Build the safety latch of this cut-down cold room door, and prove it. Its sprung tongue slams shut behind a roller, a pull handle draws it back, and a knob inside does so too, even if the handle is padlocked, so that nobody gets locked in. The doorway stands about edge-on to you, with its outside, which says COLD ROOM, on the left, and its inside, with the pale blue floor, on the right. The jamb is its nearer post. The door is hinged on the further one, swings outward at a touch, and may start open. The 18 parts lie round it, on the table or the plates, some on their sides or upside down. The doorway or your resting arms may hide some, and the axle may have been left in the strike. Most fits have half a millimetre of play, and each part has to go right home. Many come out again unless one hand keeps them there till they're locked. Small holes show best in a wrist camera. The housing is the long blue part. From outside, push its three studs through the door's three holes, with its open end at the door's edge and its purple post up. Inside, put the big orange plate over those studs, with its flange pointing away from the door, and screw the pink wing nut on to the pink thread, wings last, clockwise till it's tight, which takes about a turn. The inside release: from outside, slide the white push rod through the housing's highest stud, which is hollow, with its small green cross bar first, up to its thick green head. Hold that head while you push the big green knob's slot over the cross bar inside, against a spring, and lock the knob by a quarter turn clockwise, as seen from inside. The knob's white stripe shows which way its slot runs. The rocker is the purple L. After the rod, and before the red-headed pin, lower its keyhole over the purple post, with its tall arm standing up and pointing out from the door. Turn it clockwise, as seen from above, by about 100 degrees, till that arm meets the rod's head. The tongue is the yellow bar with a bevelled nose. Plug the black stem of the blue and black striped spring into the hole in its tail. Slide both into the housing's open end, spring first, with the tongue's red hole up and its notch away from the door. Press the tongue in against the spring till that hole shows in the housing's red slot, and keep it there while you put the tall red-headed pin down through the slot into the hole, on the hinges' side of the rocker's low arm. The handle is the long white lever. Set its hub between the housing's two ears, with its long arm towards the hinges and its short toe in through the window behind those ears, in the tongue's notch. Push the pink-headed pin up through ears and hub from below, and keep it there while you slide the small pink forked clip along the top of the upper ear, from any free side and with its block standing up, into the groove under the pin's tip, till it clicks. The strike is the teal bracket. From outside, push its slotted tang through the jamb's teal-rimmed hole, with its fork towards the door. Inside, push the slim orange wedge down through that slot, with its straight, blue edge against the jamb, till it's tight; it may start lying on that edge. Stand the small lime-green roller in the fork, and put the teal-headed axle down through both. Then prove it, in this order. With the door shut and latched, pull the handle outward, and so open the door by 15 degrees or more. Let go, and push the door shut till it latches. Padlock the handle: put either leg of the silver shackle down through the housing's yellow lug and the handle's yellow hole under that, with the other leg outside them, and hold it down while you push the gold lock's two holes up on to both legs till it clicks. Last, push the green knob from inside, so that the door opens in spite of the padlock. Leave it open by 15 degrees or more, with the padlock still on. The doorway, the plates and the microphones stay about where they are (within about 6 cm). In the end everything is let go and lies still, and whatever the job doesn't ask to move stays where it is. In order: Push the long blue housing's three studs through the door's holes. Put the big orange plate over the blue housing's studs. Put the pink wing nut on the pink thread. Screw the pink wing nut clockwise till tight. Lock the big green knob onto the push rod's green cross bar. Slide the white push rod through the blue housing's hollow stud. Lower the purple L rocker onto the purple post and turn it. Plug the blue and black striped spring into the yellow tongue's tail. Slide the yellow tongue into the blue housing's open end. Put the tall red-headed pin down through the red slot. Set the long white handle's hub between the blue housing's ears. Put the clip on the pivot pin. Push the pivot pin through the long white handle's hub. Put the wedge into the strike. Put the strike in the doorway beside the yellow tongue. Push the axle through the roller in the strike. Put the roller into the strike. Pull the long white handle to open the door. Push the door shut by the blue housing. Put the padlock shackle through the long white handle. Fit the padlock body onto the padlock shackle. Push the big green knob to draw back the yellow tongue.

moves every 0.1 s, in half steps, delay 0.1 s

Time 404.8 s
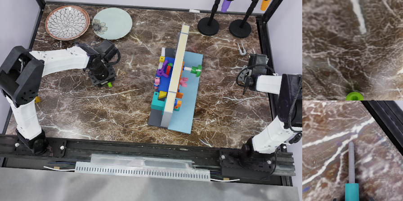C567 R621729380535576556584501446028 L462730366513599507590485540031

hold
hold
R502502498500500498477 L500498500500500500476
R500500498500500500477 L500498500500500500476
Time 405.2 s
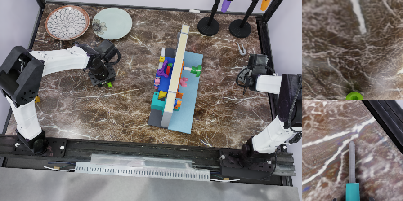C567 R621730380535576556584501446023 L462730366513599507590485540026

R500502498500500500488 L500498500500500500487
R500502496500500500494 L500498500500500500493
R500502496500502500494 L500498500500500500493
R500502498500500500494 L500498500500500500493
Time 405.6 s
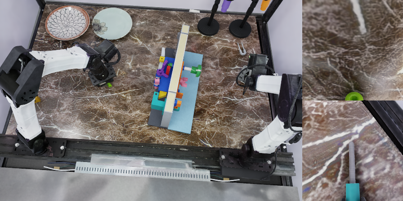C567 R621729381535575556584501446012 L462730366513599507590485540015

hold
hold
R500502496
R500502496
R500504496
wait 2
R499480486494502500490 L500472494498502500490
R497460476488502501490 L499444488496506500490
